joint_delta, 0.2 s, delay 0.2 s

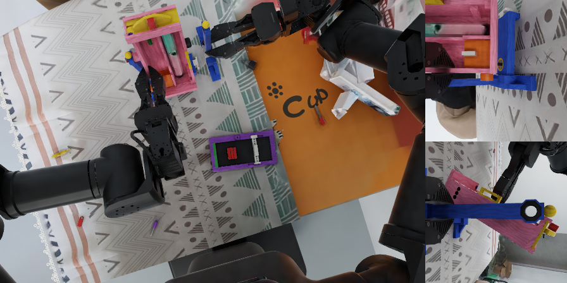R joints -82 -43 140 -62 -95 -50 63, 493 -125 109, 1 96 -28, 100 0 2, 20. L joints -80 35 -110 -126 -86 15 -89, 466 36 139, 88 -4 -48, 5 100 0, 7. Camera 271 -55 808, -1 -1 -100, -31 -95 1

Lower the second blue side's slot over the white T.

R527514492500489491473480 L500500500500500500500493
